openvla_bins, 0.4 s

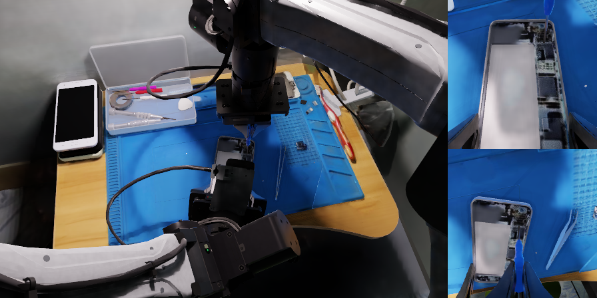R 42 -33 527, 2 53 85, 100 -4 0, 8. L 9 79 554, 9 -39 92, 99 14 -4, 72. Camera 548, 3 -44 -90

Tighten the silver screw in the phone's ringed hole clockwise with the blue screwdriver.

127 128 128 128 155 180 0 128 128 128 128 128 128 177
